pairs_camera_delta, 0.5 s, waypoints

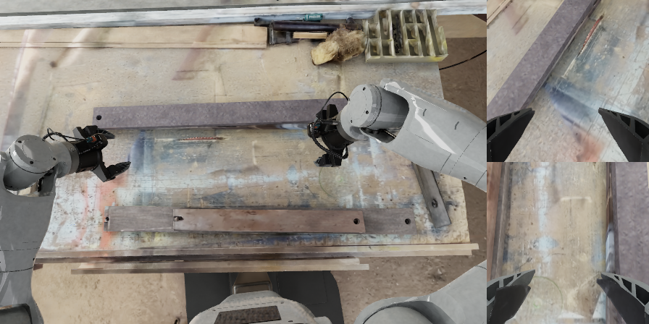R 195 -42 810, -26 23 94, 0 -97 24, 79. L -337 -31 837, 35 -14 93, 53 85 -8, 79. Camera 911, -3 -24 -97

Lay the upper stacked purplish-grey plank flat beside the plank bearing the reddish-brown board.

R: position x=+104 y=-122 z=+98 rotation rx=-0.2 ry=+5.8 rz=-2.5 grip=-1 | L: position x=+63 y=-116 z=+83 rotation rx=-11.8 ry=-7.6 rz=+31.6
